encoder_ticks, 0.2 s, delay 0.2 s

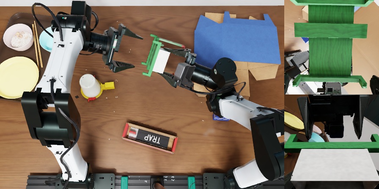R joints 17 98 40 60 -52 -37, 365 -11 234, 38 92 2, 72 -31 62, 70. L joints -3 114 102 -71 66 -52, 391 78 250, 1 -91 -42, 71 -29 64, 88. Camera 18 52 908, 33 1 -94, 0 -100 -1
2242,3165,2504,2731,1455,1628,70,2011,3342,3205,1240,2796,1453,88

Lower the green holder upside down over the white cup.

2252,3162,2525,2731,1447,1626,56,2012,3333,3206,1236,2796,1452,88
